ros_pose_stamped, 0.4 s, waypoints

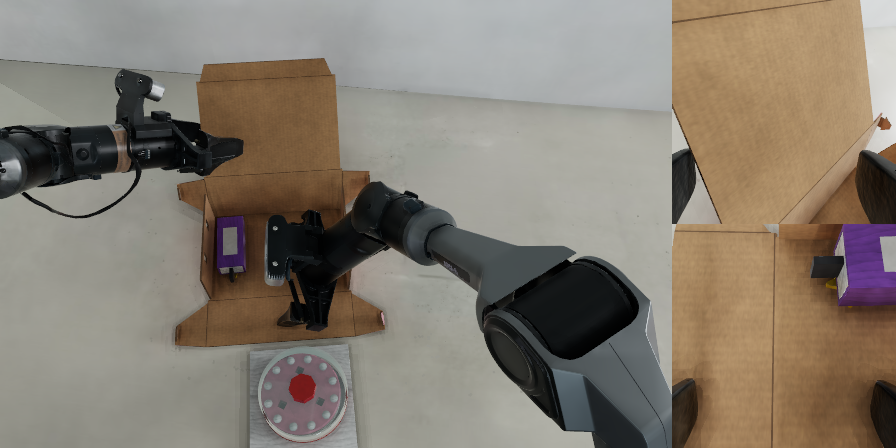R 328 77 15, -8 55 -83, 99 15 0, 91. L 491 191 124, 58 -64 -51, -53 -77 36, 84. Camera 21 -21 713, 51 5 -86, 9 -100 0
right_pose: {position: {x: 0.3277, y: 0.0769, z: 0.0155}, orientation: {x: -0.621, y: -0.726, z: -0.192, w: 0.222}}
right_gripper: {position: 0.0911}
left_pose: {position: {x: 0.4911, y: 0.1909, z: 0.1243}, orientation: {x: 0.850, y: -0.175, z: 0.402, w: 0.294}}
left_gripper: {position: 0.0839}

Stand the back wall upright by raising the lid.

right_pose: {position: {x: 0.3187, y: 0.0718, z: -0.0069}, orientation: {x: -0.627, y: -0.728, z: -0.169, w: 0.219}}
right_gripper: {position: 0.0924}
left_pose: {position: {x: 0.4540, y: 0.1794, z: 0.1283}, orientation: {x: 0.828, y: -0.265, z: 0.405, w: 0.284}}
left_gripper: {position: 0.0840}
